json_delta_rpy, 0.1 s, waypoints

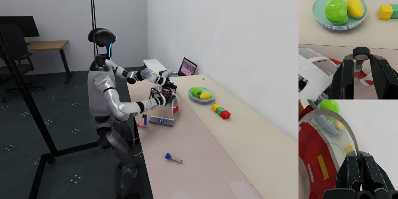R 386 -137 133, 92 37 -9, 29 -53 80, 3. L 424 -40 147, 87 0 -49, 3 -100 5, 19. Camera 69 -845 587, 20 83 -53, 97 -23 0

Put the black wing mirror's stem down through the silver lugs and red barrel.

{"right": {"position": {"x": -0.2, "y": 0.4, "z": -0.2}, "rotation": {"roll": 0.1, "pitch": -0.1, "yaw": 0.1}, "grip": 0.00}, "left": {"position": {"x": 0.2, "y": 0.9, "z": -6.3}, "rotation": {"roll": 0.1, "pitch": -0.1, "yaw": 0.3}, "grip": 0.00}}
